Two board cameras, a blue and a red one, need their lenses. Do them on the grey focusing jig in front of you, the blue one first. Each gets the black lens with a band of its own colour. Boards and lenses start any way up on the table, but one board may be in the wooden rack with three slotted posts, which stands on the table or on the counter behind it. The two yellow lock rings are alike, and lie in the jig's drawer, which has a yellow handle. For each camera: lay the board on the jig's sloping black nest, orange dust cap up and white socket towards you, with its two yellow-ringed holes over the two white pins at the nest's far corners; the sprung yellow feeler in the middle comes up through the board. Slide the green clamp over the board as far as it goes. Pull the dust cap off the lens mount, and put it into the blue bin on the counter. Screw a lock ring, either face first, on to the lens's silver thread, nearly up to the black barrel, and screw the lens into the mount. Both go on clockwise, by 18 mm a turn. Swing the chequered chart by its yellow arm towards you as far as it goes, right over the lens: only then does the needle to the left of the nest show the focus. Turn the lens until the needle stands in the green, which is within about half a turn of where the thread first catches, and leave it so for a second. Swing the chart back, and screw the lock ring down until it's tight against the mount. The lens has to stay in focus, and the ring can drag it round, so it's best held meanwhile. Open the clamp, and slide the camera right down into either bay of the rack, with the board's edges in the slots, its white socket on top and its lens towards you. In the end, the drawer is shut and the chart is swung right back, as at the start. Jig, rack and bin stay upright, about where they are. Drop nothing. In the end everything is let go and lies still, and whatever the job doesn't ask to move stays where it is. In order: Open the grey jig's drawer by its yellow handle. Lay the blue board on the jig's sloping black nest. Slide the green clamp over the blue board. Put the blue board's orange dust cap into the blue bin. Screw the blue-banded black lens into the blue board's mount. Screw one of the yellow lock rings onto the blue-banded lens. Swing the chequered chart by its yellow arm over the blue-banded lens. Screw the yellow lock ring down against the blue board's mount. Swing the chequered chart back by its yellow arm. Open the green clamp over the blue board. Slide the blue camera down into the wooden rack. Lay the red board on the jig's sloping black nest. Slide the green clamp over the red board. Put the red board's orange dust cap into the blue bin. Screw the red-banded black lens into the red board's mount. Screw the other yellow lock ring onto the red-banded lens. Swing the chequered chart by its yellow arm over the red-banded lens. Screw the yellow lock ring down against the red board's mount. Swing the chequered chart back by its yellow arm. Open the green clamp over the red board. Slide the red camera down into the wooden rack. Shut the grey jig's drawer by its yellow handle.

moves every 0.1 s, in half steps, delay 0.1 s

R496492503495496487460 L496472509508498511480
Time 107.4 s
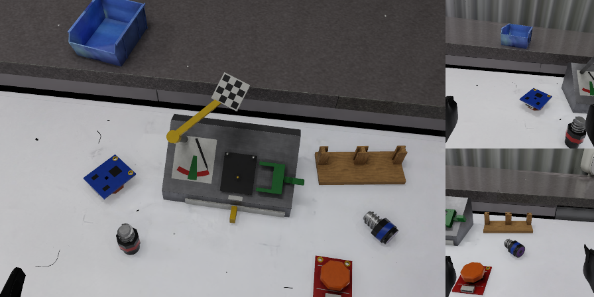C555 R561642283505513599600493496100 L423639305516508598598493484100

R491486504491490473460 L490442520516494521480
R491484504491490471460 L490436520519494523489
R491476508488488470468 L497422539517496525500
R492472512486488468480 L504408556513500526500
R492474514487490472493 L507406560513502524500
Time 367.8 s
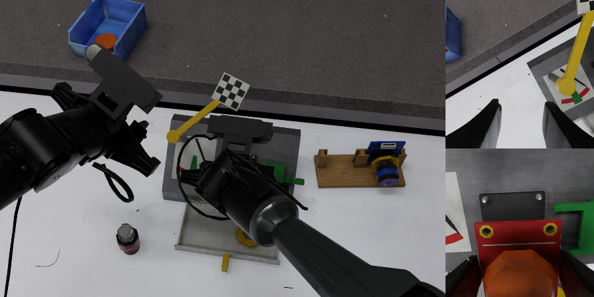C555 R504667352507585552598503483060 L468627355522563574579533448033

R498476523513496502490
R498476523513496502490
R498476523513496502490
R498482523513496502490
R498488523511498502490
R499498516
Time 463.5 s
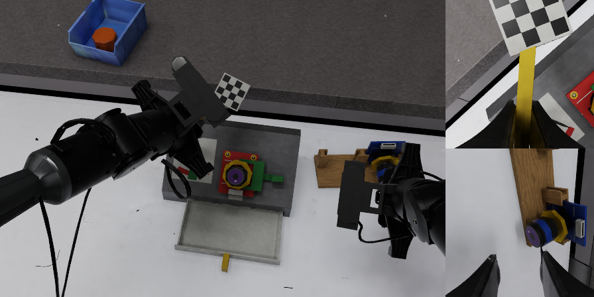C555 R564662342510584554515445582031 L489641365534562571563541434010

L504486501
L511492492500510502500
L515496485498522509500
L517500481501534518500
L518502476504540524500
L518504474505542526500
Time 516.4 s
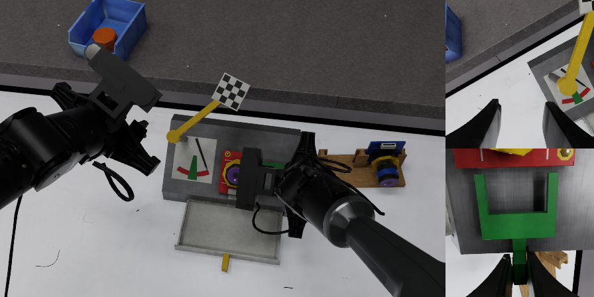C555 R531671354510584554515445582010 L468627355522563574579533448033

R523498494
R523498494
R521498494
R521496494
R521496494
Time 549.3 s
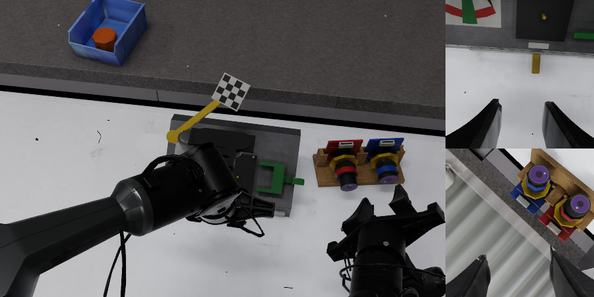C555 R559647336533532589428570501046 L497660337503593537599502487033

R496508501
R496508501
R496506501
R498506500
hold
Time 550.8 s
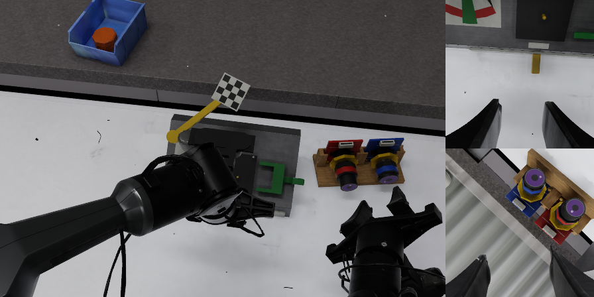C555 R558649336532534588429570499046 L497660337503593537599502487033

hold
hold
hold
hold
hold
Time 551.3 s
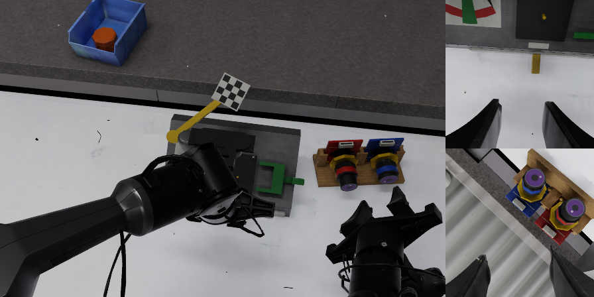C555 R558649336532534588429570499046 L497660337503593537599502487033

done
